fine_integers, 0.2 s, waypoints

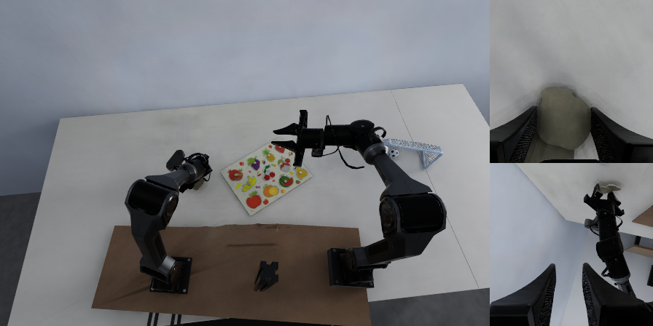R 333 -65 291, 29 88 -38, -94 19 -29, 26. L 346 240 19, 30 29 -91, 82 -56 9, 57. Camera -98 40 976, 46 -1 -89, -3 -100 -1
33254,-6532,29064,-14207,14241,6006,2552,34643,23973,1941,-26065,-14017,-6182,5693

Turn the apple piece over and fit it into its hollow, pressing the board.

33561,-5707,28888,-14252,14316,5973,2558,34688,21191,9821,-27534,-15034,-4966,1636
